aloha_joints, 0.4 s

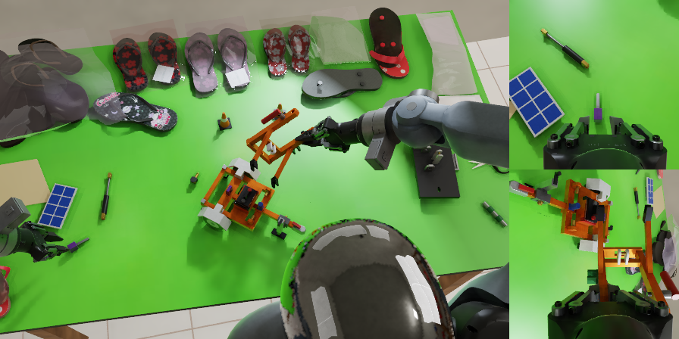R joints -129 -33 74 105 -6 15 -9, 513 -106 180, 37 64 -67, 34 58 74, 12. L joints -39 -6 95 -83 -36 12 54, 408 474 58, 17 -32 -93, -88 -47 -1, 30. Camera -38 104 1206, 43 -8 -90, -18 -98 0
[-0.688, -0.106, 1.665, -1.450, -0.628, 0.204, 0.948, 0.29, -2.249, -0.572, 1.290, 1.838, -0.106, 0.265, -0.161, 0.12]

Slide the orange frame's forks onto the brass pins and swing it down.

[-0.511, -0.110, 1.486, -1.428, -0.603, 0.212, 0.961, 0.28, -2.200, -0.649, 1.305, 1.917, -0.323, 0.190, -0.153, 0.00]
